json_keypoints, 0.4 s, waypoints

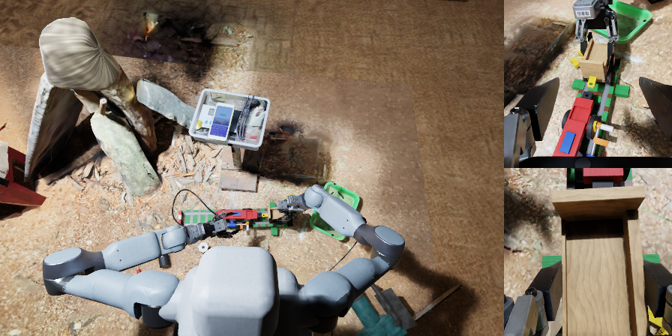R 396 -144 129, -5 50 -87, 100 8 -1, 57. L 311 37 316, 37 -78 -51, -93 -34 -15, 69. Camera 25 -30 1568, 40 1 -92, 3 -100 0
{"right": {"points": [401.9, -204.2, 233.2, 357.7, -147.5, 129.8, 434.1, -141.5, 128.8]}, "left": {"points": [266.4, 130.8, 377.0, 269.3, 22.2, 309.5, 351.8, 52.1, 323.1]}}

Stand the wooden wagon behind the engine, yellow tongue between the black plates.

{"right": {"points": [406.2, -211.8, 221.6, 382.3, -152.9, 118.3, 417.6, -150.8, 117.3]}, "left": {"points": [266.7, 131.1, 376.7, 268.6, 22.0, 309.6, 352.2, 52.2, 323.0]}}
